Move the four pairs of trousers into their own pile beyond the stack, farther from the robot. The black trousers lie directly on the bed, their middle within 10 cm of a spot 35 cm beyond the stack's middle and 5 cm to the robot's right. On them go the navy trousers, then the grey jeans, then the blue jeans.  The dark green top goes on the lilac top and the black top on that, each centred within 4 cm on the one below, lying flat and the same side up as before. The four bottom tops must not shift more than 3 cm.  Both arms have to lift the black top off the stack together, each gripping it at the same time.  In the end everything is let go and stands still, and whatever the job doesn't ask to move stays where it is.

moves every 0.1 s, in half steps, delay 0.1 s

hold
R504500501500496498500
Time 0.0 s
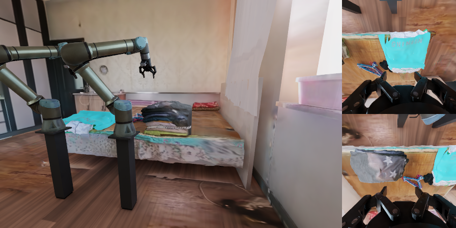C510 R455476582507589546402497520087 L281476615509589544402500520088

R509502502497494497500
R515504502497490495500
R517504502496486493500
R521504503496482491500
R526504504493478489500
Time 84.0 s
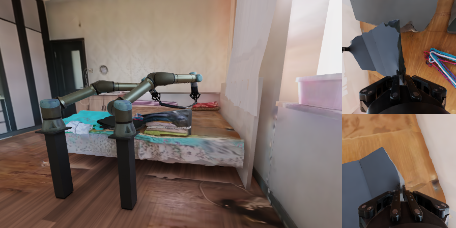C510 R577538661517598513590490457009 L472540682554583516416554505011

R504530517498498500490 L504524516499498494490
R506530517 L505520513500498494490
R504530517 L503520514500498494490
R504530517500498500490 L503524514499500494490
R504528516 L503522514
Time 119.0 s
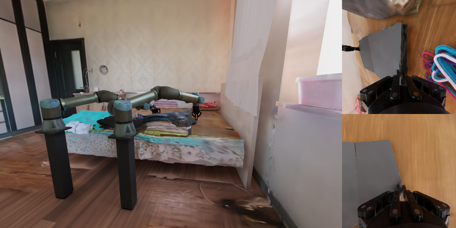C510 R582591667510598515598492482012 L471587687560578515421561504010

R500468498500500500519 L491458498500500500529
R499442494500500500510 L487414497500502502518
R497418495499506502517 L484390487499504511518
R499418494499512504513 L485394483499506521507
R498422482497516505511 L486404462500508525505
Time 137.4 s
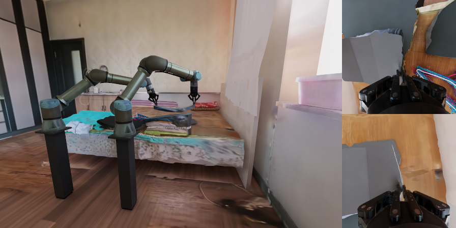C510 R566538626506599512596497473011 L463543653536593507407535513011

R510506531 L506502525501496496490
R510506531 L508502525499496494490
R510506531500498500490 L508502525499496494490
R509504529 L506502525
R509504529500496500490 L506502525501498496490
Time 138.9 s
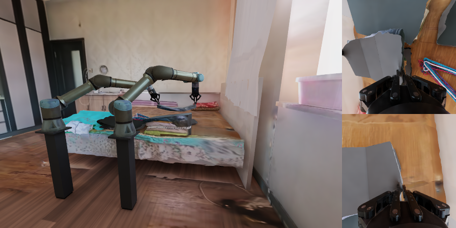C510 R573540647507599513597497478011 L469543669547588510412547508011

R510510531 L506506525500498494490
R510510531500498498490 L508506525500498494490
R510512531 L508506525501498496490
R509512529 L508506525499498494490
R509510527500498500490 L506506523501496496490
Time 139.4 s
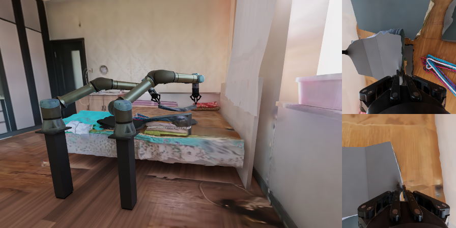C510 R576541654508599513598495479011 L471543674551586511414550507011

R506516523 L505514519499498496490
R506520523 L504518517501498496490
R505526521500498498490 L507524519
R507526521 L507522519501498496490
R507526521 L504524517499498496490
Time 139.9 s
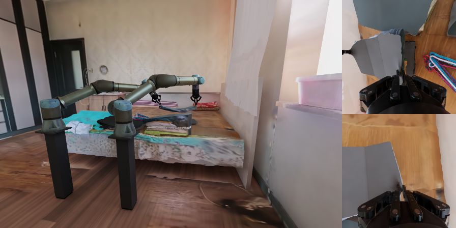C510 R577546660509599514598494480011 L472547678553584512415553505011

R508528523500498498490 L504520517
R507526521 L505522519499498496490
R507522519 L504520517
R503526512 L503524512
R501532506 L501526506500498498490
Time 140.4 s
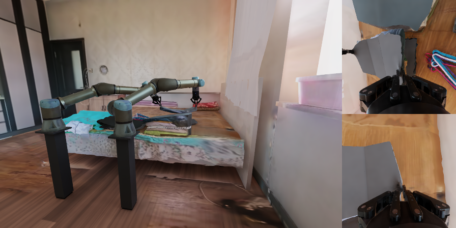C510 R579550664509599514598493481011 L473551681555582512417555504011

R501536504 L501532504
R503532505 L499532504
R501538504 L500528506
R501536504500498502490 L500532506
R501536504 L500534506
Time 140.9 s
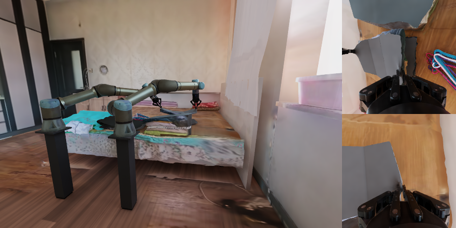C510 R579558665509599514598493481011 L474557682556582513417556504011

R501534504 L501528506500500498490
R502532500 L501528504
R501536498 L499530502
R500538498 L498534500
R502536500 L498534500
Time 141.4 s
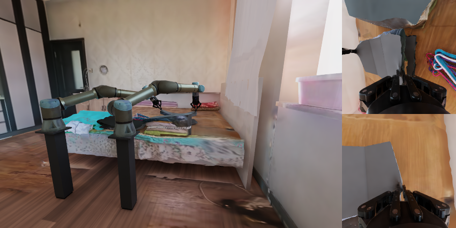C510 R579565666509599514598494482011 L474563683556582513418556504011

R501538498 L498534500
R501536498 L498534500
R500536498499500502490 L498534500
R501536498 L498534500
R501524498 L498522500
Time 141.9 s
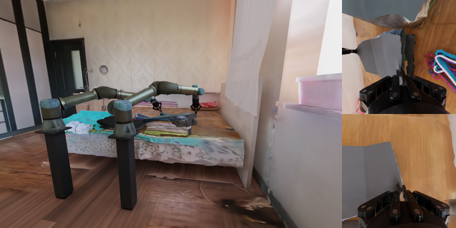C510 R579573666508599514598495482011 L474570683556582512418556504011

R503520497 L498520500
R501522498 L496522501
R501528498 L496526501
R501526498 L496526501
R501526496 L496522501
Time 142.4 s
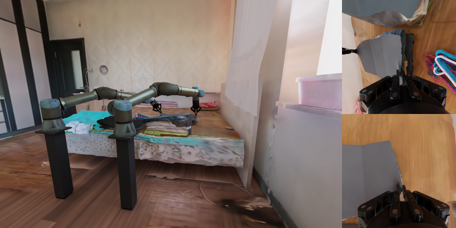C510 R579576666508599514598495482011 L474573683556582513418556504011

R501522496 L496522501
R501520498 L496520501
R501518498 L496518501
R501518498 L496516501
R500514498 L498516500
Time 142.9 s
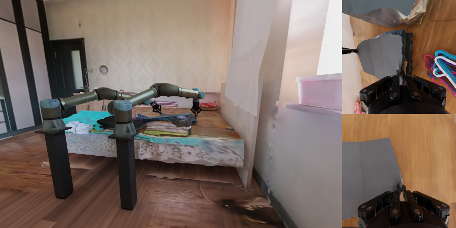C510 R580580665508599514598495482011 L473576683556582513418556504011

R500516498 L498516500
R500514498 L498514500
R500516498 L498510500
R500512498 L498514500
R500512498 L498514500
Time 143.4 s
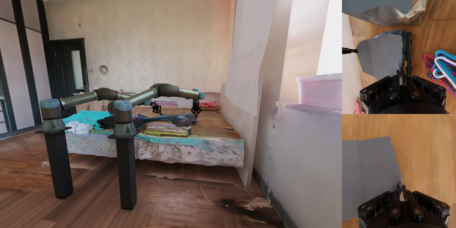C510 R580582665508599514598495482011 L473578683556582513418556504011

R500510498 L498512500
R500512498 L498508500
R500512498 L498508500
R500512498 L498510500
R500512498 L498510500
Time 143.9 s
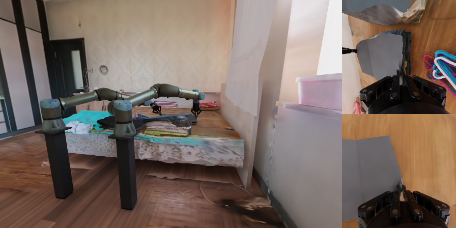C510 R580583665508599514598495482011 L473579683556582513417556504010

R500512498 L498512500
R500512498 L498510500
R500512498 L498512499
R498512499 L498510499
R498510499 L498510499
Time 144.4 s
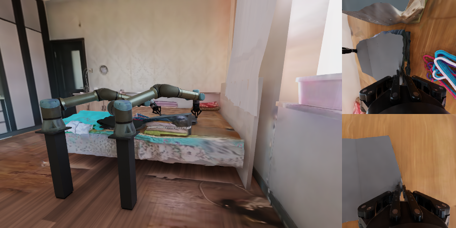C510 R581584665508599514598494482011 L473581683556582513417556504010

R498508499 L498506500
R498506499 L498506500
R498506499 L500504500
R498506499 L500504500
R498504499
hold
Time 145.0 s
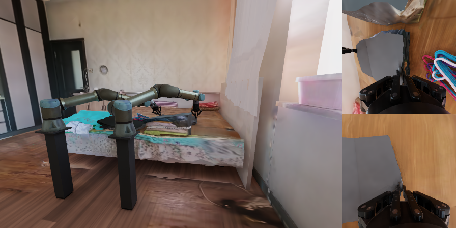C510 R580585665508599514598495482011 L472581683556582512417556504010

R500500498500500500514 L500498500500500500517
R500496498500500500514 L500496500500500500517
R500462498500500500523 L491454498500500502532
R500426498500500500513 L485414498501500504521
R501404496500508502518 L481386482501504512518
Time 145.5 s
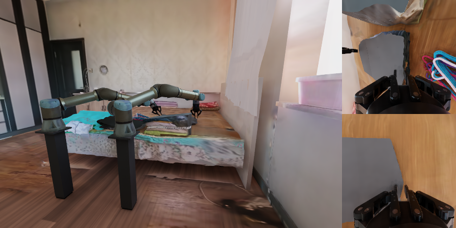C510 R580581665507599513598495482034 L471575682555583512417555504038

R500406492501516506510 L484390469501508520507
R502438493501514504509 L491432473500508516500
R503468497500506502500 L499466488502504508500
R502492500 L502494500
R502496500
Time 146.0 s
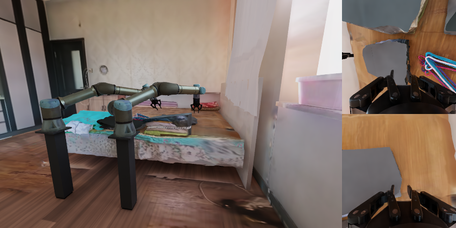C510 R580569664505599513597498475043 L469562679547587511412547507045

L502496500
R502492501 L500496502
R502496500 L500496500
R502496500
hold
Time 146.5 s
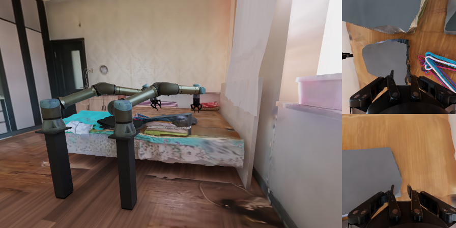C510 R580569664505599513597498475043 L469562678548587511412547507045

hold
hold
R501496496
R506488482
R513478462
R520466439500502500500
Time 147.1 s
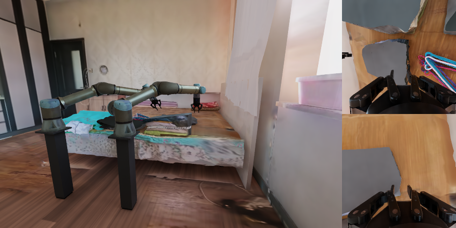C510 R581567661505599513597498475043 L469561678548587511412547507045

R521458418
R518450401
R512446384500502500500
R504442369500504502500
R491444356
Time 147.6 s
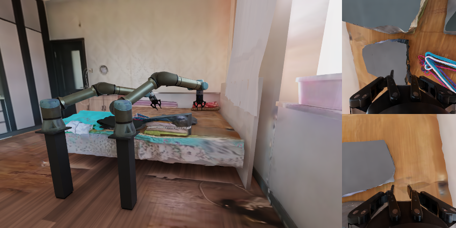C510 R584556637505599513596498473043 L469561678548587511412547507045

R478446349500504502500
R461452345
R448460344
R435468349500502502500
R425476356
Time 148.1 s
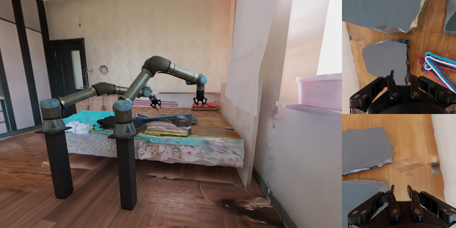C510 R575545601505599513596499471043 L469561678548587511412547507045

R417484366500504502500
R416492379
R418498395500504500500
R422504412
R433506430
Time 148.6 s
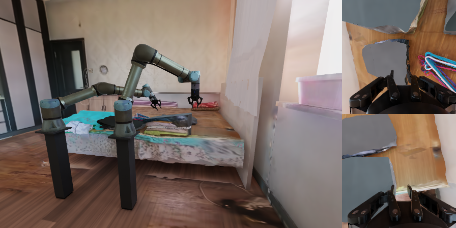C510 R556543574504599513595500468043 L469561678548587511412547507045

R448506449
R468504471
R484504487
R497504497
hold
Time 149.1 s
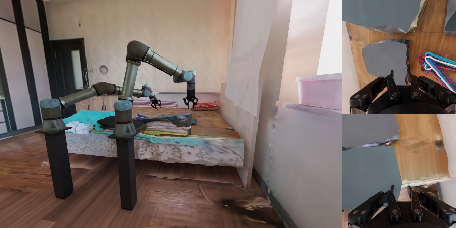C510 R550543567505599513595500468043 L469561678548587511412547507045

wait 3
L502500485499500502500
L506500441497504511500
L503500380496508524500
L491498325496512534500
L471496293498514542500
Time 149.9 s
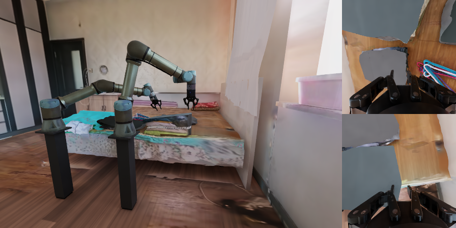C510 R550544567504599513595500468043 L468562655533594506406532511045

L447492280501518545500
L424490286503520545500
L410490312504518540500
L416492356504514532500
L440494410503510520500
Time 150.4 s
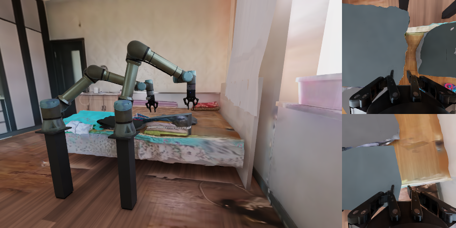C510 R550544567504599513595500468043 L453560614505600506403503524045

L472496462502504508500
L494500491
hold
hold
hold
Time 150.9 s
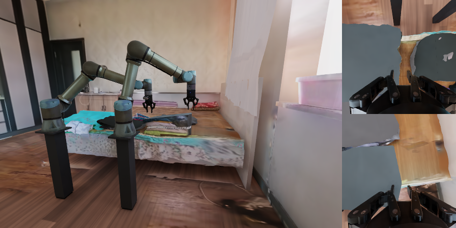C510 R550544567504599513595500468043 L449559610502600507403500525045

R500502500 L500504500
R500504500500502502500 L500506502
R500504500 L500508502
R500504500 L500508502
R500504500 L500508502
R500504500 L500508502
R500506500 L500508502500502500500
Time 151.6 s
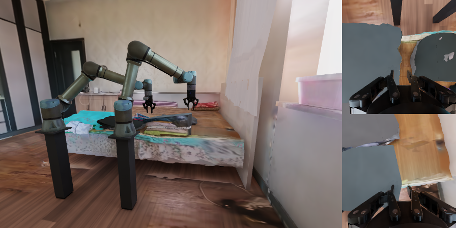C510 R549545567504599513595501468043 L450560610502600507403500525045

R500504500 L498508500
R500506500 L499508502
R500506500 L498510500
R502506500 L499508502
R500504498 L499508502
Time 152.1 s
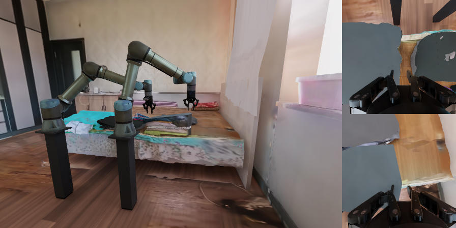C510 R549546567504599513595501467043 L450562610502600507404500526045

R500504498 L499510502
R500504500 L499510502
R502504500 L499510502
R500506500500502500500 L499508502
R500506500 L499508502
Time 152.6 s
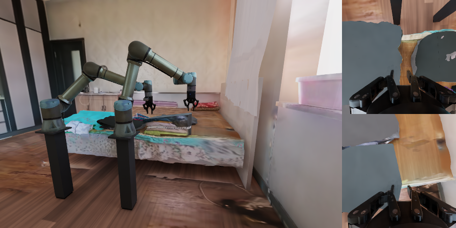C510 R550548567504599513594501467043 L450563610502600507404500526045

R500506500 L499510502500502502500
R500506500 L499510502
R500506500 L499510502
R500504500 L500506500
R500504498 L500508502
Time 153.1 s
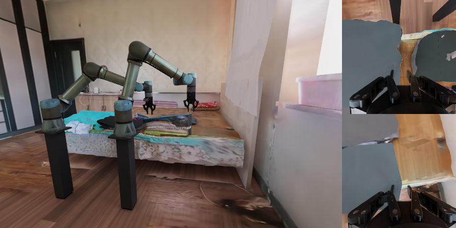C510 R550549567504599513594501467043 L450564610501600507404499527045

L498508500
R500504500 L498508500
R500504502 L498506500
R500506502 L500506502
R500506500 L499508502
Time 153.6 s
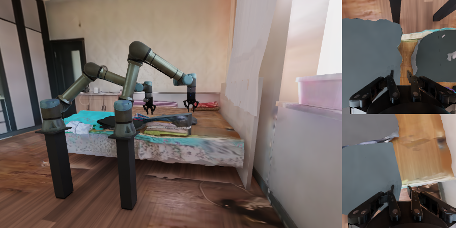C510 R550550567504599513594501467043 L450565610501600507404499527045

R500506500 L499510502
R500506502 L499508502
R500506502 L498510500
R499506502 L498510500
R499504502 L498510500
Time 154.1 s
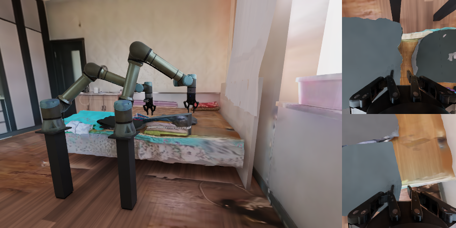C510 R550551567504599513594501467043 L450566610502600507404499527045

R499504502 L498510500
R500506502 L498510500
R500506500 L499510502
R500506500 L499510502
R498504500 L499508502
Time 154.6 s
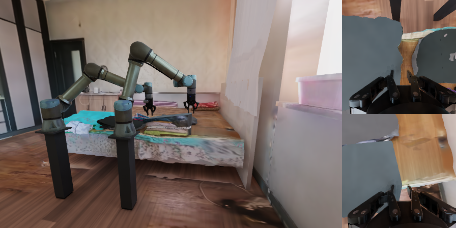C510 R550552567504599513594501467043 L450568610501600507404499527045

R500502502 L498506500
R500504502 L498506500
R500504502 L498508500
R500504502 L499508502
R499504502 L499508502
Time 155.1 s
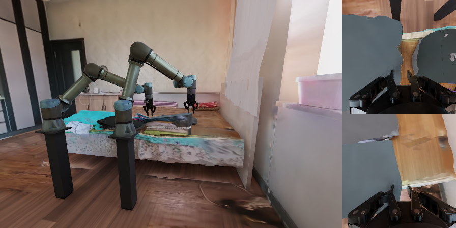C510 R550553567504599513594501467043 L450568610502600507404499527045

R500504502 L496510501
R500504502 L497510503
R500506500 L497510503
R500504500 L499508502
R500504500 L500506502
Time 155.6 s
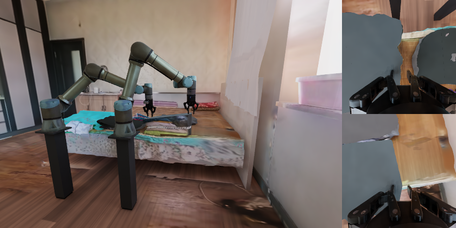C510 R550554567504599513594501467043 L450570611501600507404499527045

R500504502 L498508500
R500506502 L498508500
R499506502 L498506500
R500500500 L500500500
hold
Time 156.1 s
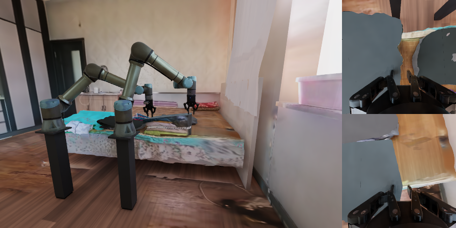C510 R550555567504599513594501467044 L450571611501600507404499527045

hold
hold
hold
L500502502
L500504502
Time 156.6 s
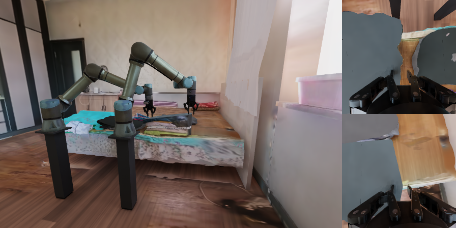C510 R550555567504599513594501467044 L450571611501600507404499527045

L500506502
L499504502
L499504502
L499506502
L498508500
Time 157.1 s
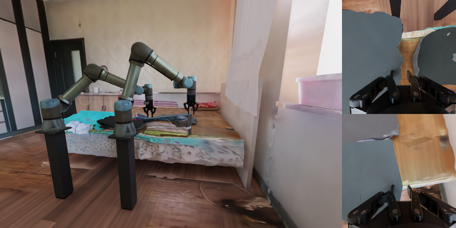C510 R550555567504599513594501467044 L450571611501600507404499527045

L498508500
L500500500
hold
hold
hold
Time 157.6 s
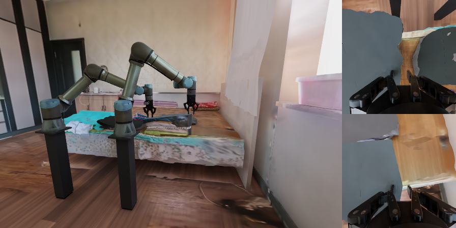C510 R550555567504599513594501467044 L450572611501600507404499527045

hold
hold
R500494500500500500460 L500498498500500500460
R498490500500500498460 L498496499500500498460
R500490500500500498460 L498496499500500498460
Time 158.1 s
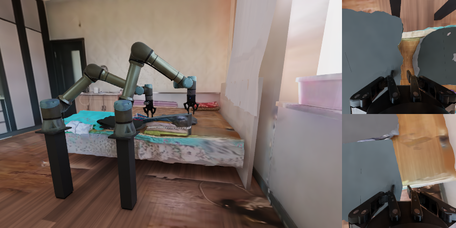C510 R550554567504599513594500467018 L450572611501600507404500527018

R498496500500500498475 L498496499500500500475
R500500500500502500488 L500494500500500500491
R500500500500502500488 L500496500500500500491
R500500500500500500488 L500498500500500500491
hold
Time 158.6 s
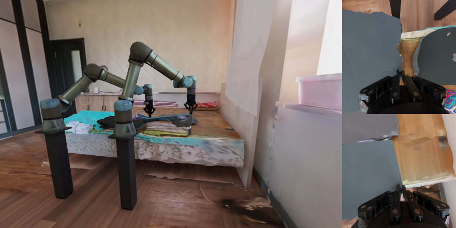C510 R550554567505599513594500466011 L450571611502600507404500527010

R497472503 L504462499
R493444504 L508426498
R491422506 L509398496
R491422504 L511400493
R497448503 L507436496
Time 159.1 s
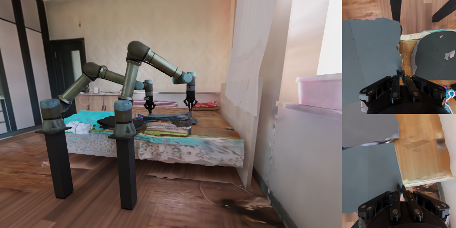C510 R548541568504599512594500467011 L451555610501600507404499527010

R500478502 L504474499
hold
hold
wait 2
R505500513 L502500508500500498491
R508500523 L506500517499500496491
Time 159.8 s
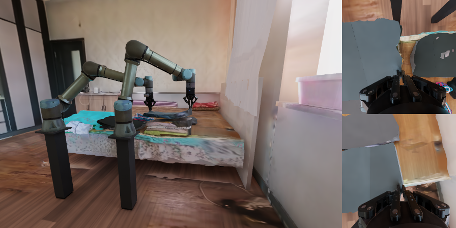C510 R549540569504599513594500467011 L452553611502600507404500527010

R510502532 L508500525500498494491
R510502531502498500490 L508502525500498494491
R510504531 L506504525500498494491
R512502530 L504504526499498494491
R512502532500498498490 L506504525499498494491
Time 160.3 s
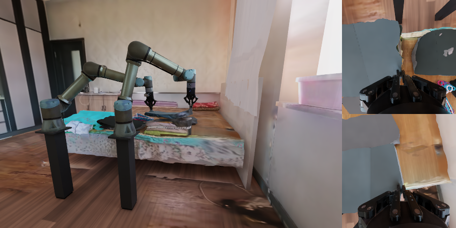C510 R551540575505599513595500467011 L453552616507600507403505526010

R512502532 L506502525500496494491
R507502521 L504504517
R507502521500498500490 L504504517
R508502523 L505506519500498498490
R510502531502496500490 L506504525499498494490
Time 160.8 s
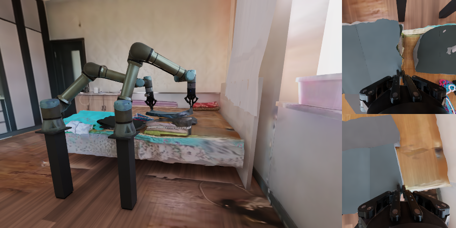C510 R553541582505599513595499469011 L455552621511599507403509524010

R510502531 L506502525500498494490
R512502532 L506504525500498494490
R512502532 L506506525501498496490
R510504531500498498490 L507504527500498494490
R510502531 L506502525500498494490
